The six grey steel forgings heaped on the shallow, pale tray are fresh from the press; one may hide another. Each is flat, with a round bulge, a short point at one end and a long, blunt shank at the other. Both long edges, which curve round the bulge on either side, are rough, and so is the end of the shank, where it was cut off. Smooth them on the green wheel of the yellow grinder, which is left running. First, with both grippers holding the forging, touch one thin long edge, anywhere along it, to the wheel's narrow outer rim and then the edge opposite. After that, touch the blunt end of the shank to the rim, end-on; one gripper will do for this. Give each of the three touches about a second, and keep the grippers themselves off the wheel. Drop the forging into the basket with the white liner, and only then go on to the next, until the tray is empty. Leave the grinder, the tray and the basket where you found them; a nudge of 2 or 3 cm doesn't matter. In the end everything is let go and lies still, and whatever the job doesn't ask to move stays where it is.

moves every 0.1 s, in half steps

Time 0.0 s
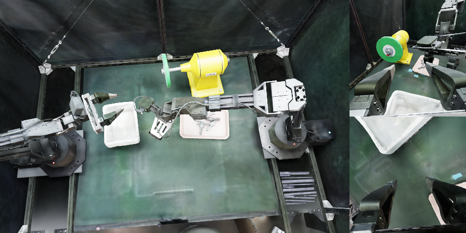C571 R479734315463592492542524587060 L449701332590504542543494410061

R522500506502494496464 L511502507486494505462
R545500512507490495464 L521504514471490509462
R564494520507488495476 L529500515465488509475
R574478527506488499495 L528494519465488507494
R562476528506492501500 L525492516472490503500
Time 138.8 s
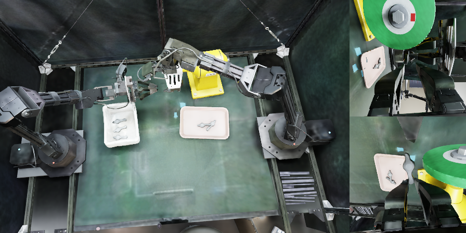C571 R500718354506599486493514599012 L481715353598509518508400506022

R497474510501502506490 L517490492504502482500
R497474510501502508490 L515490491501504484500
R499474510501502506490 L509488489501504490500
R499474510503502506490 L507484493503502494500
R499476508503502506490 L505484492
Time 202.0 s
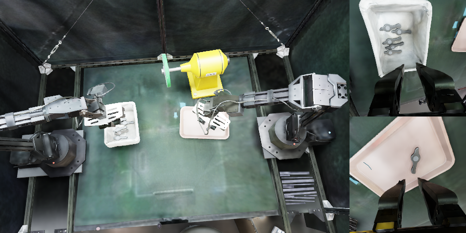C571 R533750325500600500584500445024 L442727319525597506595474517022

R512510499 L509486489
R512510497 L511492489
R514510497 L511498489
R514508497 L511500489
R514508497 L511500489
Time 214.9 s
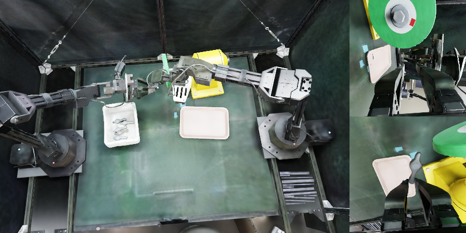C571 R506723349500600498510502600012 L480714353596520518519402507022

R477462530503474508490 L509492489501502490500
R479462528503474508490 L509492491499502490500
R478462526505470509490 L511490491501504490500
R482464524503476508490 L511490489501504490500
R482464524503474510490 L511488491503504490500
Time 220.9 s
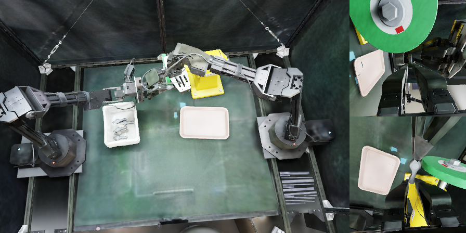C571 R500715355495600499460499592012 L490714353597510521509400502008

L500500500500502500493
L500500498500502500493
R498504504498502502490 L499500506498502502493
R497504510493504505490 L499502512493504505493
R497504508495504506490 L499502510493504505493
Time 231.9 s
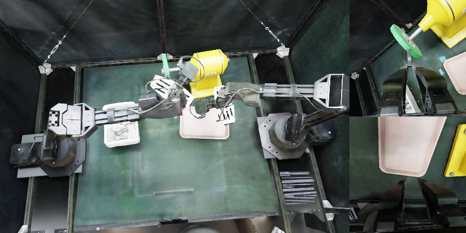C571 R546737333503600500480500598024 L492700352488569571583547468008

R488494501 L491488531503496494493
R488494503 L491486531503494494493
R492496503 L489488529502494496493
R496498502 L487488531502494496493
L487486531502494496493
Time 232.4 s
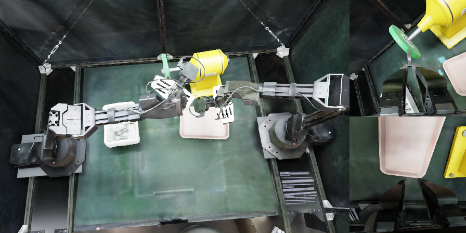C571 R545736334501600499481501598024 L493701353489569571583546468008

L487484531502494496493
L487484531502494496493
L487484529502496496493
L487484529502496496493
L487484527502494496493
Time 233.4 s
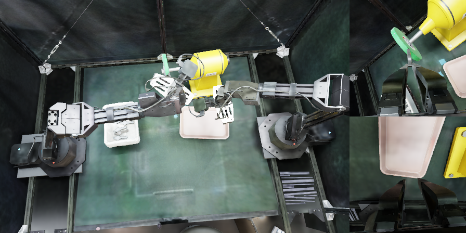C571 R545736334501600499481501598024 L493700354490569572584545469008

L493494515
L493494513
L493496511
L493498511
L490488497496494496493
L487478485491490493493
L469486469481486484493
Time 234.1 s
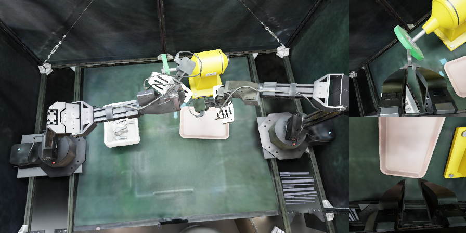C571 R545736334501600499481501598024 L490699355487571569586542472008

L456494456474484476493
L445508445472486473493
L441522440472488477493
L455526448479494484493
L452530451479494484493
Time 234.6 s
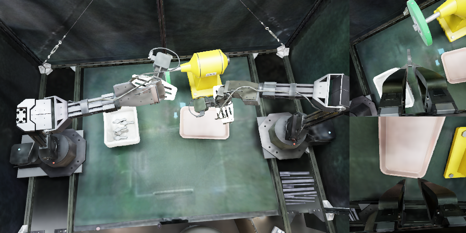C571 R545736334501600499481501598024 L477701349492584554595523479008

L446534449478492482493
L454528454479492484493
L452532453477492484493
L446538451475492484493
L454532456479494486493
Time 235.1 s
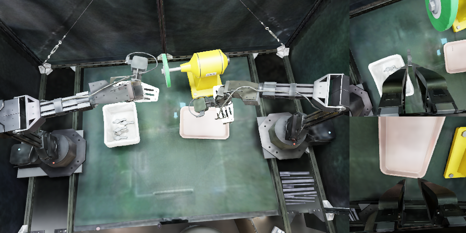C571 R545736334501600499481501598024 L464706343499591541599507487008

L452534455479492484493
L448540449475492484493
L454536454479494486493
L454540458477492486493
L450548453475490484493
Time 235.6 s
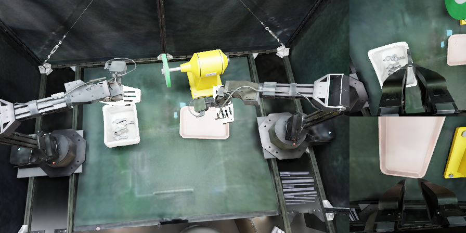C571 R545736334501600499481501598024 L451712337508596528600492497008

L458544458477492486493
L463554460477492486493
L466570459475492484493
L473566463477494486493
L485572470475492486493
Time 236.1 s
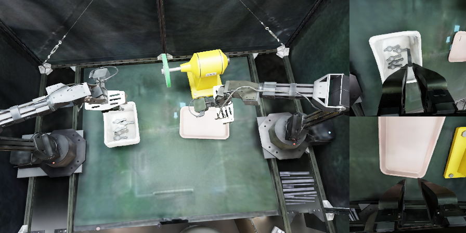C571 R545736334501600499481501598024 L442721333519597515597479510008

L492584473471492483493
L500566478479494488493
L504558480486498495493
L508558479492506499493
L508548481494508501493
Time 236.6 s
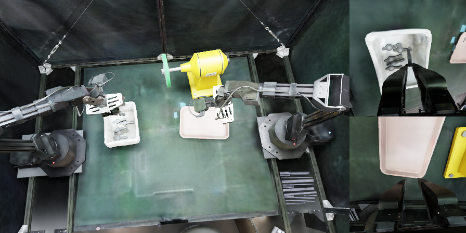C571 R545736334501600499481501598024 L440732332526596508595473518008

L508532483496506504493
L506520482496506504516
L506516480494506503516
L506518480494506503513
L506516480494506503500
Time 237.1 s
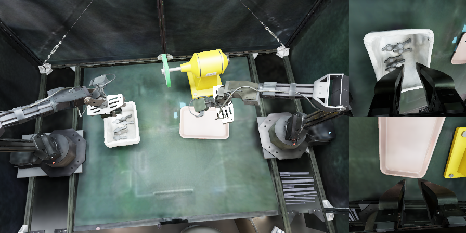C571 R545736334501600499481501598024 L440734332526596507595473518022

L505512484496506504500
L505508488
L503504492
L500486498
L500470500
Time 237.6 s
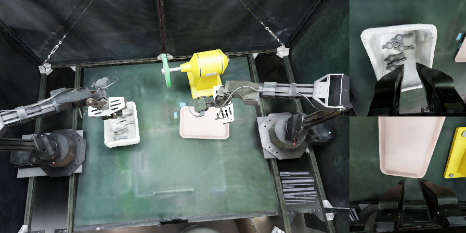C571 R545736334501600499481501598024 L440735329524597504596476516022

L502446500
L508426505
L507414507
L507408507
L507432507
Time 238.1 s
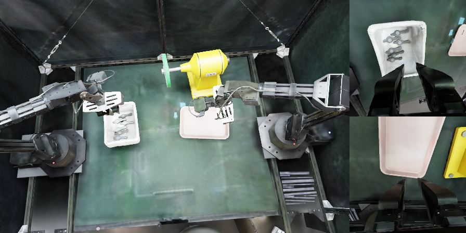C571 R545736334501600499481501598024 L440722329524597504596476515022

L505462507
L506482505
L508486505
L507486507
L507486507
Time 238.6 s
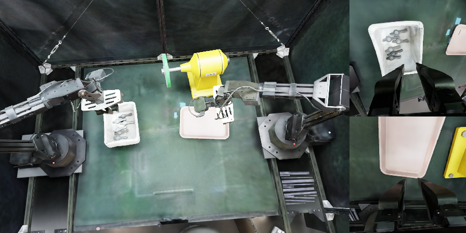C571 R545736334501600499481501598024 L441719329524597504596476515022

L504490504
L502494504
L502496502
hold
hold
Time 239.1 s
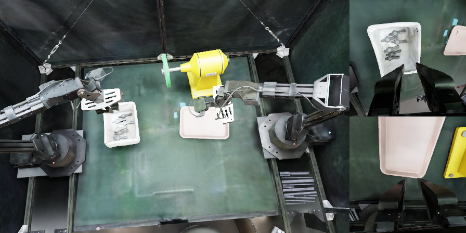C571 R545736334501600499481501598024 L441718330525597505595475515023

hold
hold
hold
hold
hold
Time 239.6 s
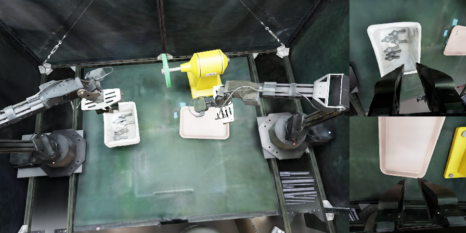C571 R545736334501600499481501598024 L441718330525597505595475516023

hold
hold
hold
hold
hold
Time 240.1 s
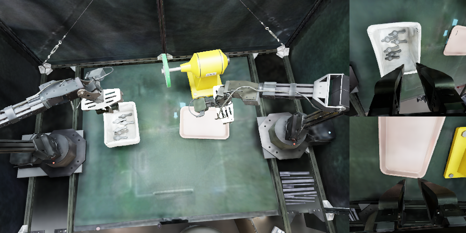C571 R545736334501600499481501598024 L441718330525597505595475516022

done
